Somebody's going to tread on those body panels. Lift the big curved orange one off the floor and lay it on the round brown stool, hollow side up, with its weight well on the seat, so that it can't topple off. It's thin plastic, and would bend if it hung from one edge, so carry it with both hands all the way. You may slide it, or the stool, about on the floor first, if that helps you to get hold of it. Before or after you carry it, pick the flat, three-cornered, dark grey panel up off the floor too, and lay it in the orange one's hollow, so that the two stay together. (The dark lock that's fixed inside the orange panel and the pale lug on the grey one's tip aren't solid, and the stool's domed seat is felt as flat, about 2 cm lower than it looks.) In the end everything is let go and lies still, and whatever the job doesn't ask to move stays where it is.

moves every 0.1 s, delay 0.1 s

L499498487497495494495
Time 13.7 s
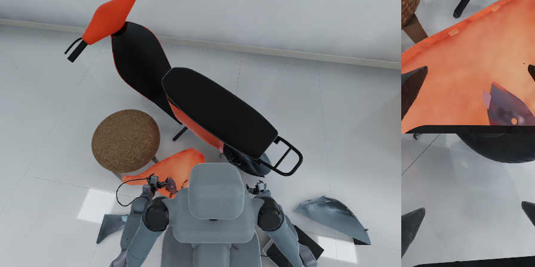C562 R586876345478561576596501526102e604768221 L424842351522559578596500473101e409757211

L497495475494489488495
L494493460490483483490
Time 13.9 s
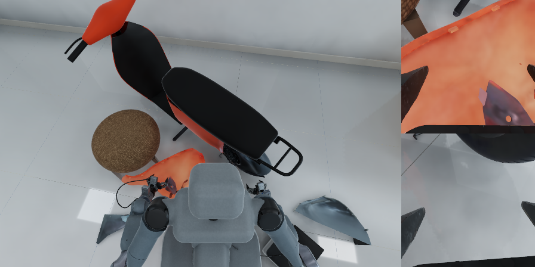C562 R586876345478561576596501526102e604768221 L424842347522560577597493478099e411755208

L493490452489480480492
L493489448488479479488
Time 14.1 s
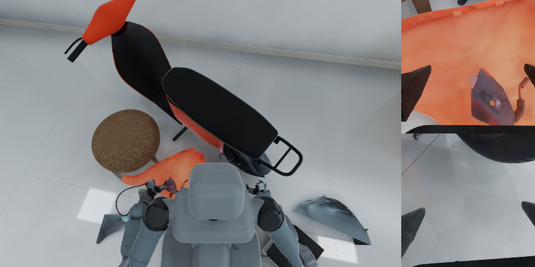C562 R586876345478561576596501526102e604768221 L423840339520563575597478492094e417750202

L493490448488479478491
L492489449488479478487
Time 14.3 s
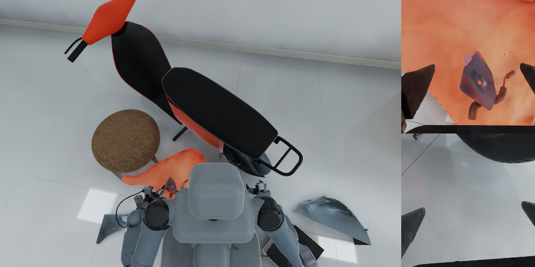C562 R586876345478561576596501526102e604768221 L422838328520566572592462510087e425744196

L491490449488479479491e512452483
L491490450488479480488e503447487
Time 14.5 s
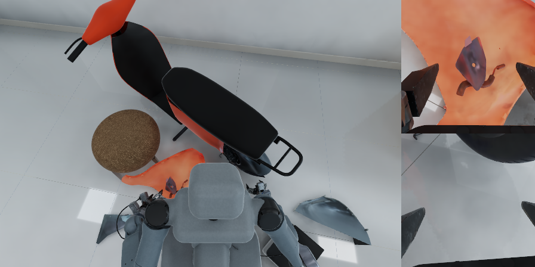C562 R586876345478561576596501526102e604768221 L421836318520569570581448528079e430736192

L493493446487480479492
L495494451487480478488
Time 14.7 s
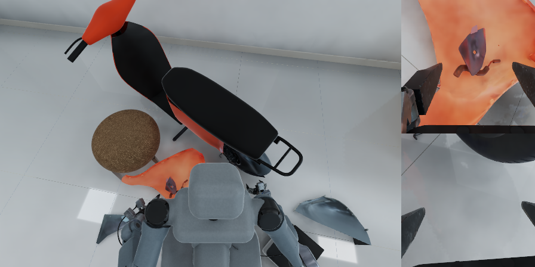C562 R586876345478561576596501526102e604768221 L420834308521572567566439544073e432726190

L494497455487479479491e499462498
L499504453487479480487e490461501
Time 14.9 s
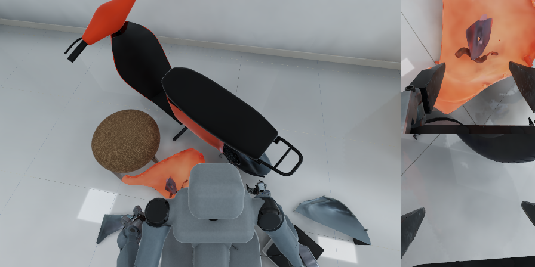C562 R586876345478561576596501526102e604768221 L419832299523574564547434559066e434719188

L506514445486481479491
L511520456489484481491
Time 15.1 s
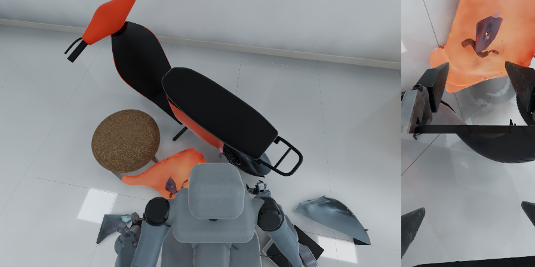C562 R586876345478561576596501526102e604768221 L419833290526575561527434571059e433712188

L511523469491486485495e481490505
L511518482494490490495e472489508
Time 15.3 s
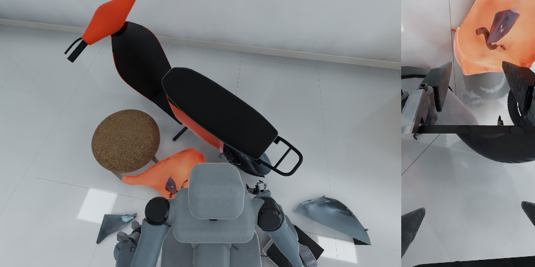C562 R586876345478561576596501526102e604768221 L421837282528576558509437577054e432710189

L510514484495495493500
L505507492497497496500
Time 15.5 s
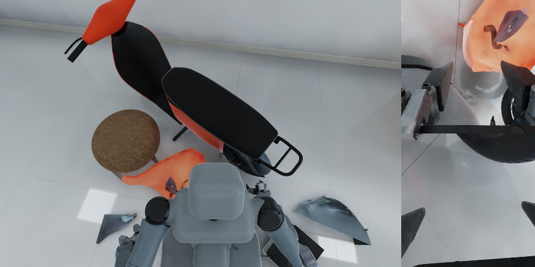C562 R586876345478561576596501526102e604768221 L423840279530576557501440580051e427708190

L501503497e493497503
Le493497502
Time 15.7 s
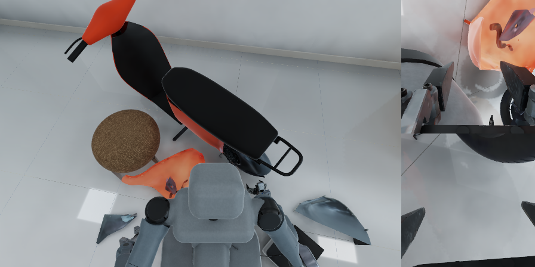C562 R586876345478561576596501526102e604768221 L424841278530577556498441581050e426708191

hold
hold
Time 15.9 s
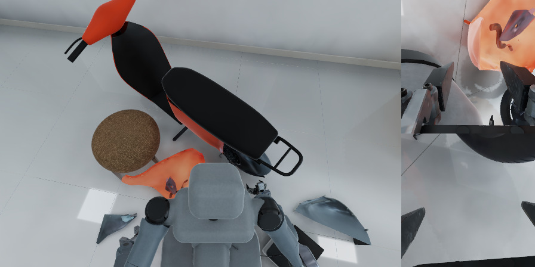C562 R586876345478561576596501526102e604768221 L424841278530577556498442581050e425707191

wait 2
L503508506
L506516512
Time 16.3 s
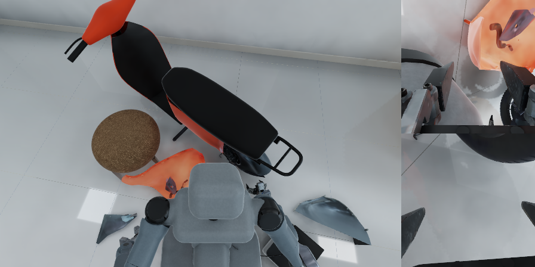C562 R586876345478561576596501526102e604768221 L424842278530577556498442581050e424708191

L509524520501500500494e475523508
L510530523501500500494e471529511
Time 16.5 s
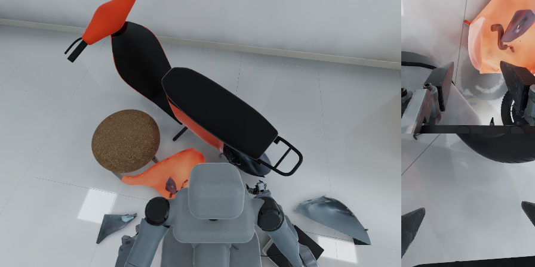C562 R586876345478561576596501526102e604768221 L425846281530577556498441581049e422712192

L512527519500501499494
L509523516
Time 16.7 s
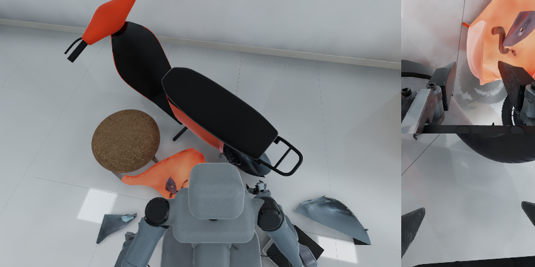C562 R586876345478561576596501526102e604768221 L427852285530577556498441581045e417717194

L505515512
L503511508e491511505
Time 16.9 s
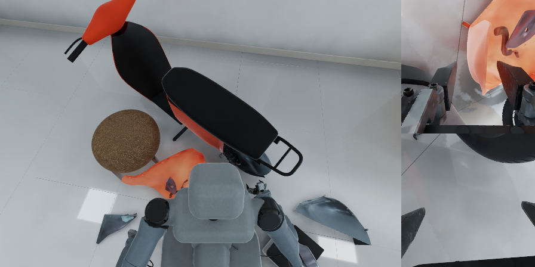C562 R586876345478561576596501526102e604768221 L429856288530577556498441581043e416722195

L501506503500500500460e492504504
L501502500500501500460
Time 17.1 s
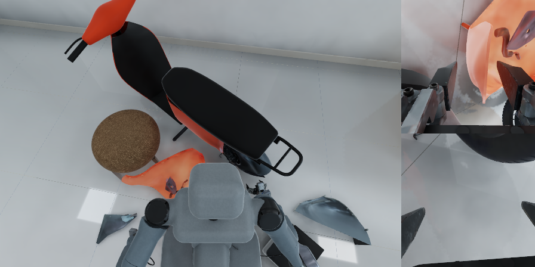C562 R586876345478561576596501526102e604768221 L429857289530577557498441581037e414724196

L500501500500500500469
L500501499500500500487
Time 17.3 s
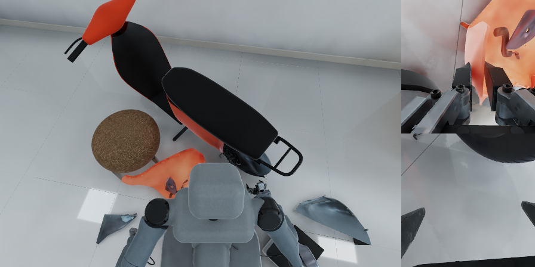C562 R586876345478561576596501526102e604768221 L429857290531576557498441581013e414725196

L500501499500500500487
L500501499500500500487
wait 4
R488495498499497504495 L496500496500501500490
R475489497497495508495 L492499493500503500490
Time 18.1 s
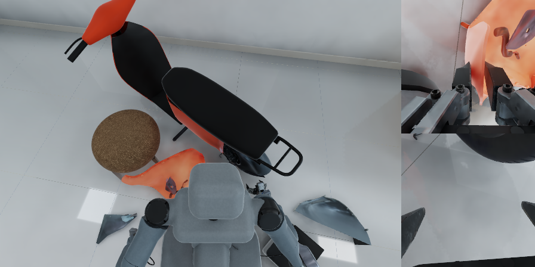C562 R585876344477561576596503527101e605767221 L429857290531576557498441580013e414724196

R462483496495492511488 L483500487499505501490
R453478494495490514491 L477500484499506501490
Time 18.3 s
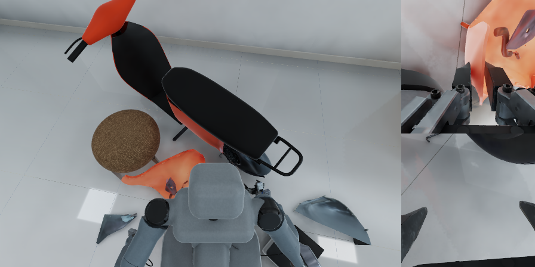C562 R579873344470562573595510531097e606766221 L428857288533576556500441581013e412724197

R450476494495489515486 L471500482500507501490e468484517
R450478493494489515490 L467500481500508501490e462482523
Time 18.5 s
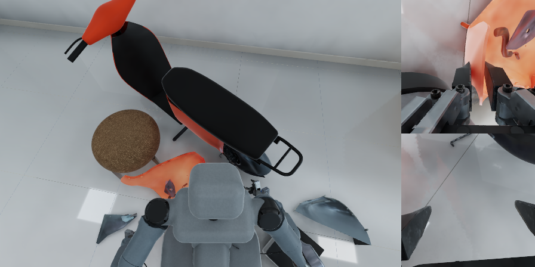C562 R570869342458561568590521537089e609765222 L423857285535576554504441580013e408721199

R449479497495490515485 L467501481499509500490
R448481499495490515490 L467501481499509501490
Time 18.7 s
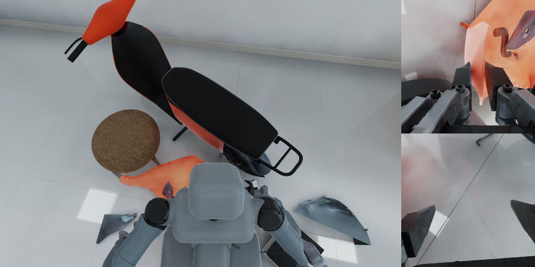C562 R559865341447558561584533542081e610765224 L417857281539576552509441580014e401718203

R447484499495489515487 L465500484500508501490e469488526
R448486500495488516492 L464500485500508501490e465488532
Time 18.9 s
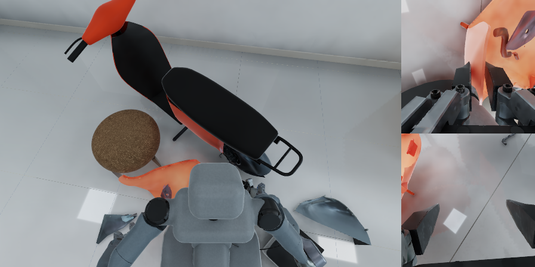C562 R548861340436554554577544547073e611767227 L411857278542576549515441579014e396717207

R448490501494488516489 L465501486499509501490
R448494504494489516493 L467501486499509500490
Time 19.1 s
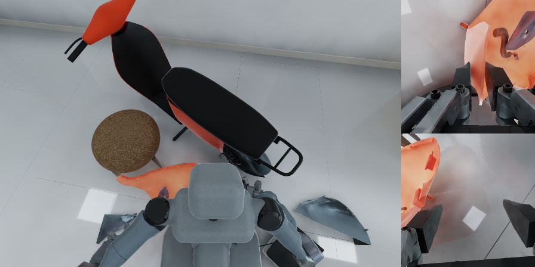C562 R537858340425548546566555551067e611771232 L404857275545576547520440578014e389715214

R446495505494489517490 L466501489499508501490e473496533
R447498505493489517493 L464501492500507501490e471496538
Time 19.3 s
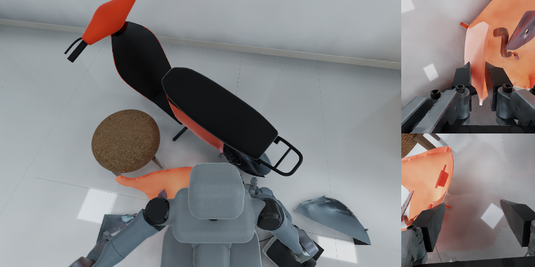C562 R526857340416540538555565553061e609777239 L398857272548576544525441577014e385714219

R456500506494491513492 L471501493499507501490
R465500505496493510495 L477501492499506501490
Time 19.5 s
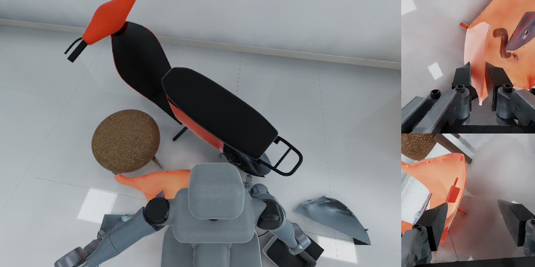C562 R515856341410531529542573554056e606783246 L392857272550576541529441575014e379714226

R476500503497495508495 L483501496500504500490
R484501502498497505500 L487501497500502500490e486499524
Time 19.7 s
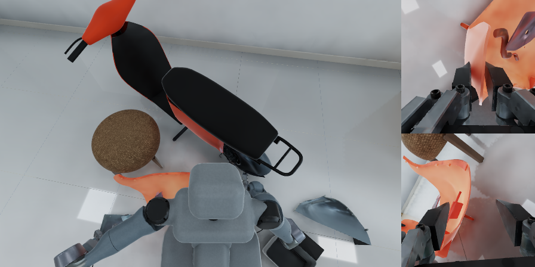C562 R509856342406525524535577554052e603786251 L388857270551576539532441574013e377714229

R492501502 L492501499e488496521
R497500501 L496501499
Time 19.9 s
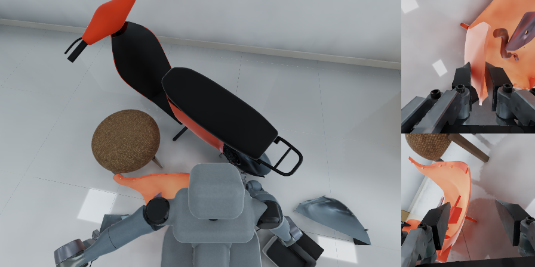C562 R506856342405523522532578553051e601788253 L386857270552576538533441573013e375714233

L498500499
L498500499
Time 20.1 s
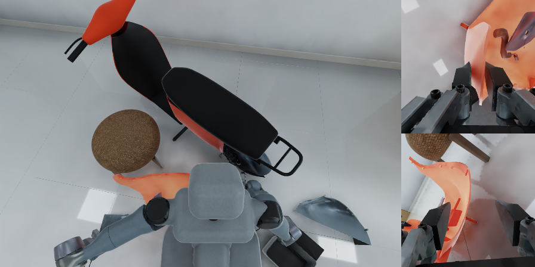C562 R506856342405523522532578553050e601788254 L386857270552576538533441573013e374714234

hold
hold
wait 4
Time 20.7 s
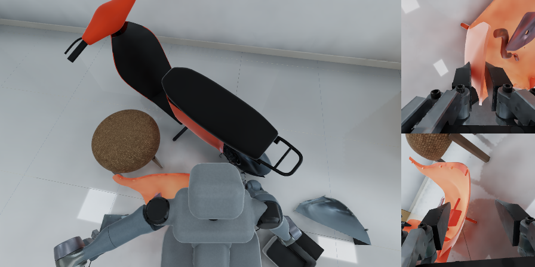C562 R506856342405523522531578553050e601788254 L386857270552576538533441574013e374714234

R493502500 L500500500500500500515
R487503501 L500500500500500500515
R479505502 L500501500502496506522e503491495
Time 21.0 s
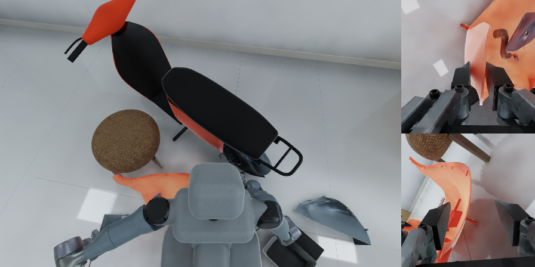C562 R504856342405523522531579553050e600789254 L385857270552577538533441574019e374713234

R476506503499500499500 L501500502505492511514e511487480
R474507503 L507498499507487514508
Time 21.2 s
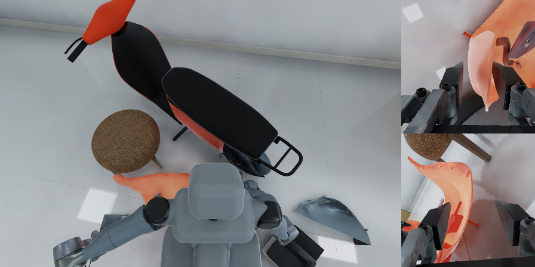C562 R500858343405523522531579553050e597790255 L383858270544579542535442574032e376712232

R475506504 L505498503510484518500
R475507504 L507497505511483519500
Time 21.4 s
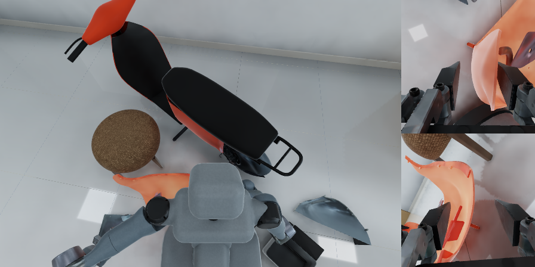C562 R494859343405523522532579553050e594792256 L382859269529582550535443574037e381709224

R475507504500500499500 L508497506511484519500e552509445
R475507505 L509498506512484519500e557519448
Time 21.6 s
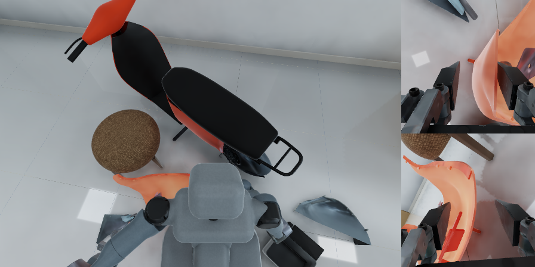C562 R489860344405524522532579553050e591794257 L382858269509581558536443574037e390709213

R475507505 L507498508512483519500
R475508505500500500493 L507500507511483519500
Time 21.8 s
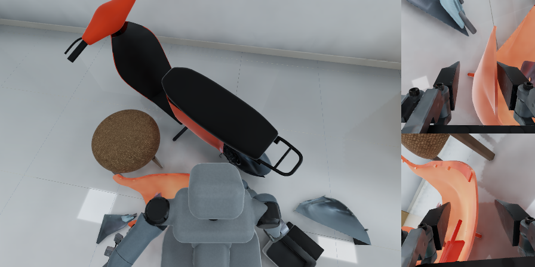C562 R484861345405524522532579553050e587795259 L382858269489576564536443574037e402713203

R475508505500500500493 L507500507512484519500
R479506505500500499493 L507501506510487516500
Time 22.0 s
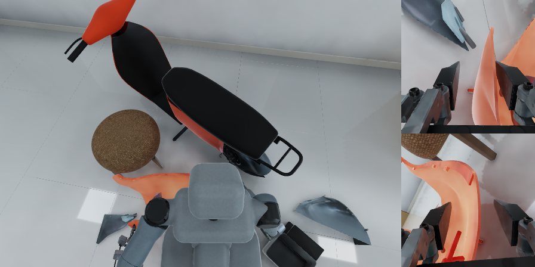C562 R479863346405524521532579553047e584797260 L381858270470567567536443574037e412720196

R484505505 L505502505508489512500e546535488
R490504503e499501510 L503501505506492508500e536526492
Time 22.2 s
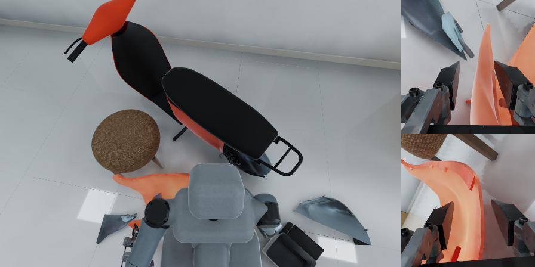C562 R474864347405524521532579553043e581798262 L382858270456559568536442573037e422727193

R493503502e503500509 L502501503504494506500
R498503500500499499460 L501500504502498503462
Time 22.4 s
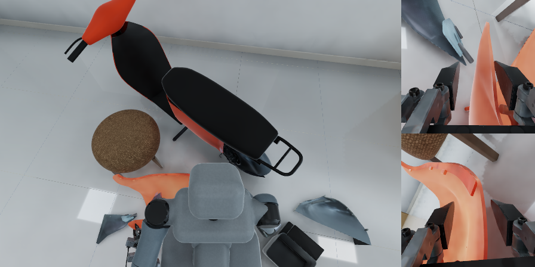C562 R472864348405524522532579552042e581798264 L382858271449554567535442573037e428732191

R501502501500500500460 L503501503501500500462
R502502501500500500470 L502500502500501500474
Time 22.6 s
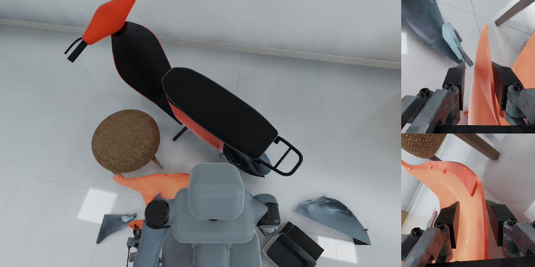C562 R471864348405524521532579553020e581798265 L382858271448552567536442573019e430733191

R502502500500500500490 L501501501500500499487
R502502502500501499492 L503501501500500499487
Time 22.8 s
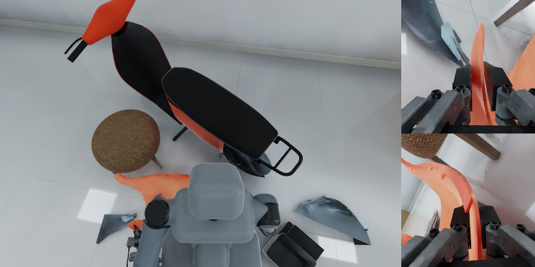C562 R471864348405524521531579553009e581798265 L382858271448552567536442573013e430733191

R502502502500501499492 L503501501500500499487
R502502501500501499492 L503501501
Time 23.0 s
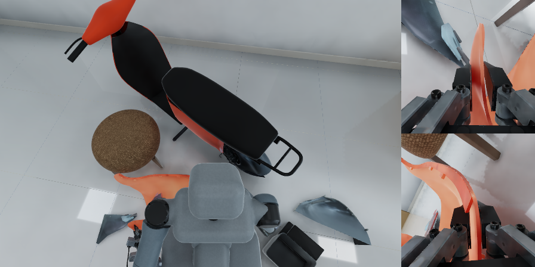C562 R471864348405524521531579553009e581798265 L382858271447552567536442573013e430733191

R502502501 L502501501
R502501501 L502501501
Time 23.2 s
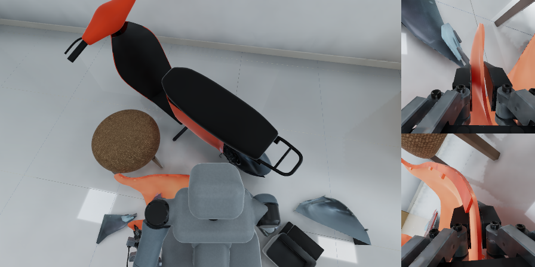C562 R471864348405524521532579553009e581798265 L382858271447552567536442573013e430733191

L503501501
L503501501
L502501501
L502501501
L503501501
L503501501
R491489502500498500492 L499489496500498499490
R482476504501496500492 L495477491501496499490
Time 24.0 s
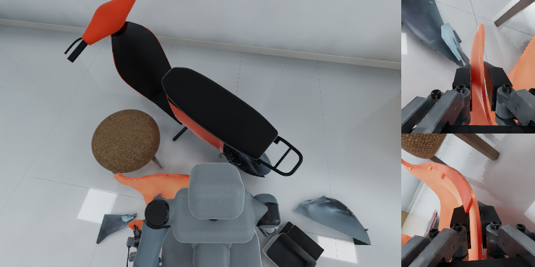C562 R471864348405525521532579552009e581798265 L382857271447553567535442573013e430732191

R469457505502494501492 L487460488501495501490
R460444507502493502492 L480449489501494502490
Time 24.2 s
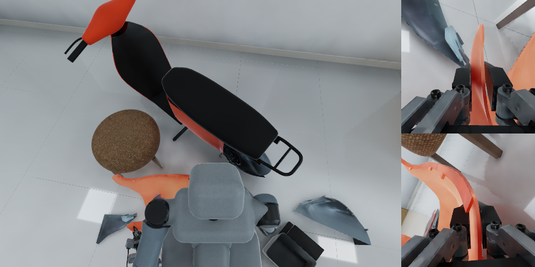C562 R468860348405527518532579552009e581798265 L381853268446554565531441575013e431727190

R457437507503494502492e499501520 L475443491501495502490
R458437506503495502492e500501523 L474442492501496502490
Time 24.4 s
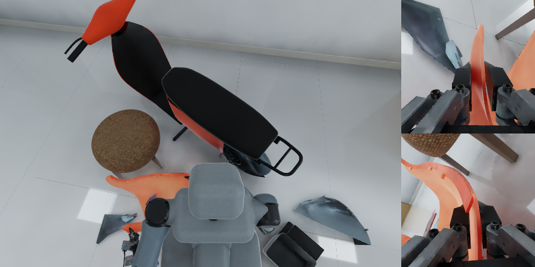C562 R461851349405527514530579553009e580799268 L377843266443553563528441576013e432718189

R460437504503495502491 L473442495501497501490e508451501
R461437503502497502492 L471442497e508451504
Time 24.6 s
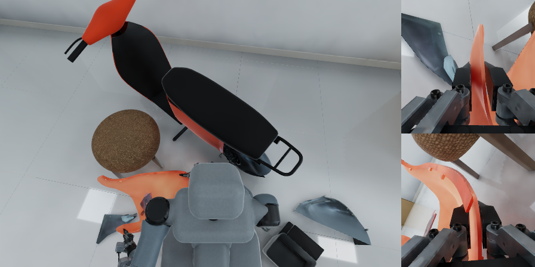C562 R453840350404527511528579555009e580799271 L373833264442554561526441576014e432708189

R463435503502499503492 L467440502
R465435504503500503492e489502518 L466440505501501503490
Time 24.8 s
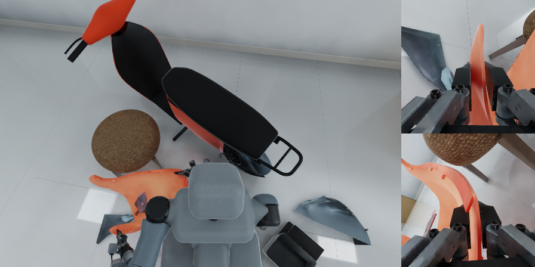C562 R446829350404527509527579555009e576800273 L367822263441554560524441577014e434699190

R469436505502501503492e499499527 L464440510501502503490
R471439503503501502492 L463443512500503502490
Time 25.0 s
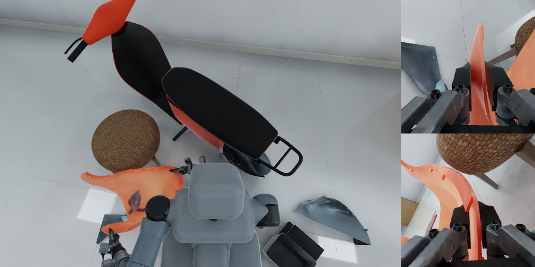C562 R440817351404526511527579555009e574800276 L360811264441553561525440576014e435690191

R473443502503503502492 L461444516500505503490
R474443502502504502492e485500517 L458442520501506504490
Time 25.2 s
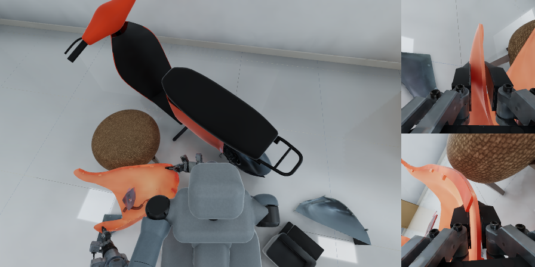C562 R435807352404526513528579555009e573800281 L354801266443554562526440576014e439686192

R478446504502505502492e484500516 L458446526501507503490
R480448505503506502492 L459448530501507504490e497507498
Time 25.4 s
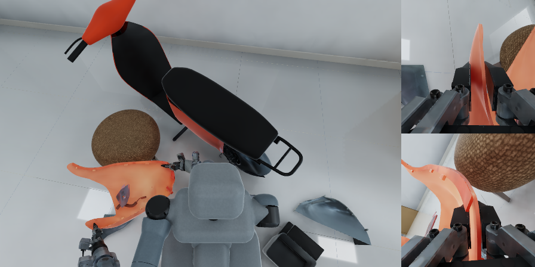C562 R431797353405526516531579553009e569800283 L346791271446553565530440574014e442685192

R483453506502507502492 L459452535500508504490e486510499
R485456507501508502492e481500511 L460454539501508503490
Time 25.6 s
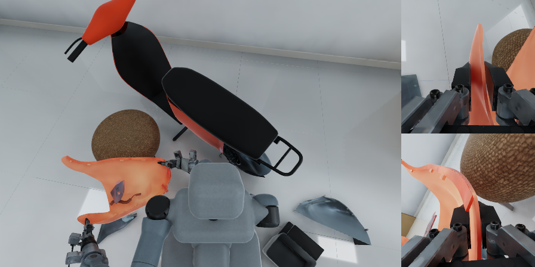C562 R427789355406526522533578553009e565801285 L339783276449554567534441573014e440686192

R488461510500508503492e487498517 L462457545502509503490
R488463511502508502492 L465462546501510503490e465519503
